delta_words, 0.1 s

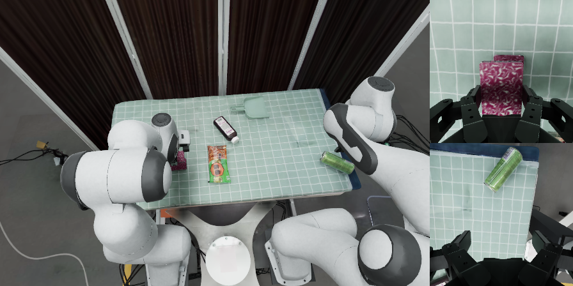R 449 875 472, 0 100 0, 16 0 -99, 85. L -200 1079 499, -1 100 2, 13 2 -99, 54. Camera 1158, -1 88 47, 100 1 0

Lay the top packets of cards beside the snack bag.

R right 0 tipaway 0 L right 2 up 3 near 10 tipnear 1 close 40
